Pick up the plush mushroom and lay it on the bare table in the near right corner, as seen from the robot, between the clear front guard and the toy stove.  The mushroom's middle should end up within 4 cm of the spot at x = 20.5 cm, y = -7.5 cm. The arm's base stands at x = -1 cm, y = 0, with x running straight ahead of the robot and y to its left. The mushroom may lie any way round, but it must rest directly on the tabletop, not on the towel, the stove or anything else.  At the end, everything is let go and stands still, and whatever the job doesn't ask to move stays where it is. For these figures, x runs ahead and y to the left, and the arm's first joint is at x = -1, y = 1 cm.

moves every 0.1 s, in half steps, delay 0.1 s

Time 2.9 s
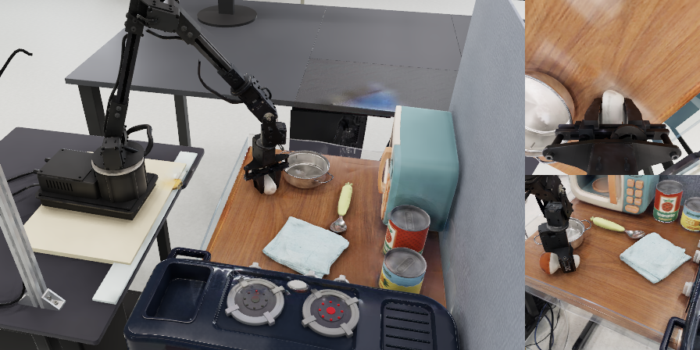C536 R498661454501600500413501450023

R499500503500498500484
R499500503502498499484
R496500501502500499485
R498480501
R500458500
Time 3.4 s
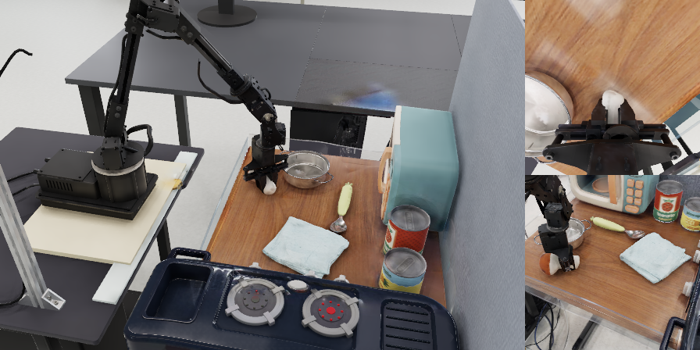C536 R498661454501600500413501450016

R503440501
R505428502
R507436502
R508446504
R505468502
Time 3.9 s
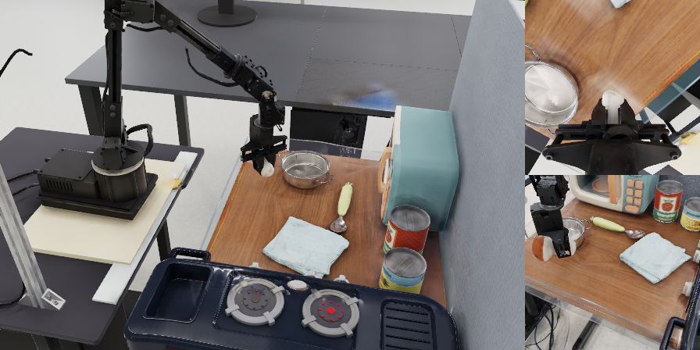C536 R496649454500600500413500450016

R507484502
R505492502
R503492503
R503494503
R503494501
R504494501
R503496501
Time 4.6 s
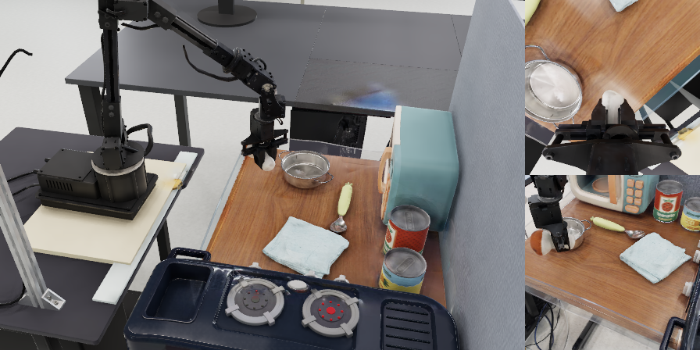C536 R497646454501600501413501450016

hold
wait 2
R491500474500506500506
R480502448500514500500
R468504416500526500500
R461508395501532502500
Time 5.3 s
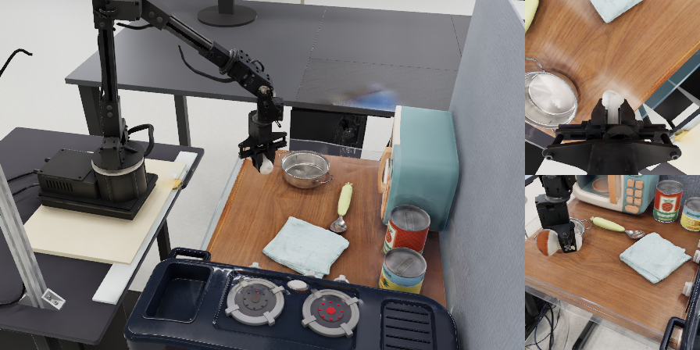C536 R495646448501600501410501456016

R459506385500534500500
R458508386500534500500
R460508398500532500500
R460510406500530500500
R468522420500526500500
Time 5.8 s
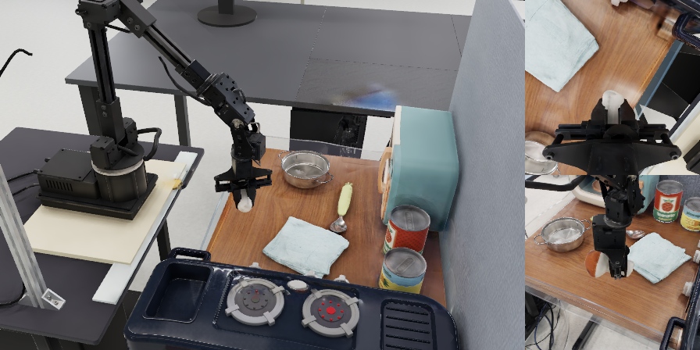C536 R487647423502600500402502480016

R469534430501524502500
R479550459501512504500
R487558481501506502500
R492554496
R491546503
